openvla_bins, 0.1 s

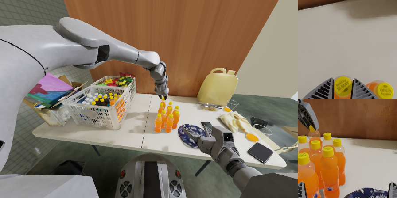R 269 170 506, -3 -20 98, 100 0 3, 119. L 128 -6 752, 23 45 86, 89 25 -37, 27. Base. Camera 600, 1 -84 -55

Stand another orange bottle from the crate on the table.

128 128 128 128 128 128 253 128 130 129 128 128 128 0 128 128 128
